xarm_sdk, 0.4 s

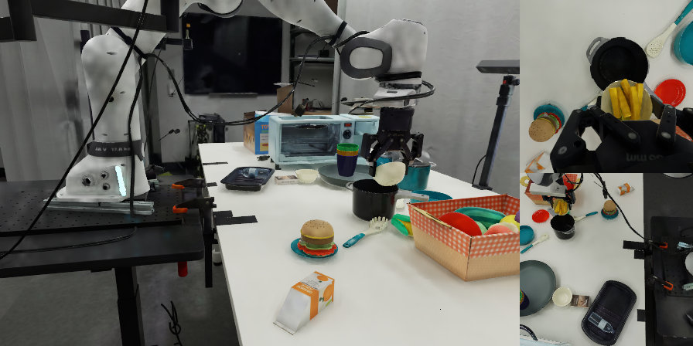R 643 -224 129, 0 6 -100, 100 -6 -1, 81. Camera 155 -952 348, 22 94 -25, 97 -22 0
arm.set_servo_cartesian([643.3, -223.5, 129.3, -179.6, -3.6, 86.5])
arm.set_gripper_position(785)

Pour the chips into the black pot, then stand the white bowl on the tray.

arm.set_servo_cartesian([639.6, -215.5, 128.2, -179.6, 17.9, 85.9])
arm.set_gripper_position(405)
